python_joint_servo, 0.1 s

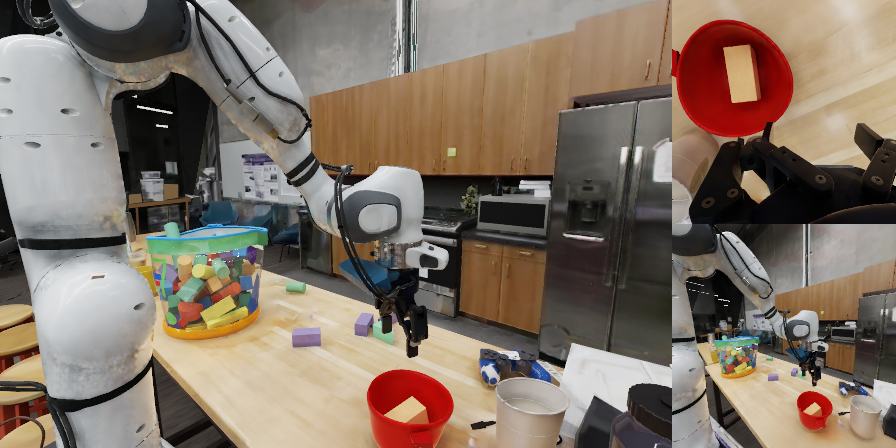R joints -15 -2 -19 -142 1 141 2, 391 -263 118, 3 1 -100, 61 79 2, 88. Camera -175 -472 459, 84 51 -16, 51 -86 -3
arm.servo_j([-0.265, -0.041, -0.335, -2.483, 0.012, 2.460, 0.040])
arm.gripper.move(0.088)

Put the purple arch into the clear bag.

arm.servo_j([-0.229, 0.014, -0.294, -2.420, 0.003, 2.429, 0.231])
